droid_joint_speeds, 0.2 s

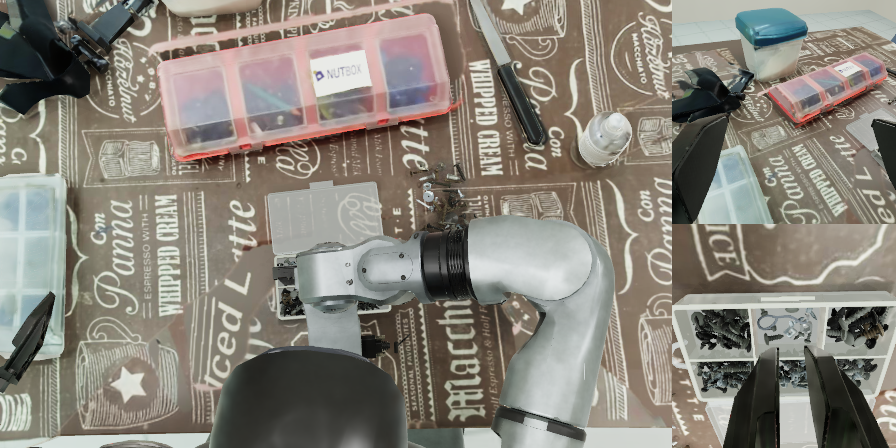R joints -103 -31 94 -17 -10 -1 70, 186 10 33, 1 0 -100, -13 99 0, 12. L joints 8 45 98 -45 -35 85 -83, 153 282 228, 90 -36 -26, -36 -93 4, 82. Camera 112 -1 923, 16 1 -99, 8 -100 0

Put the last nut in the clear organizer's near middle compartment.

[-0.30, -0.36, -0.26, -0.14, 0.40, -0.27, 0.23, 0.85, 0.00, 0.00, 0.00, 0.00, 0.00, 0.00, 0.00, 0.00]
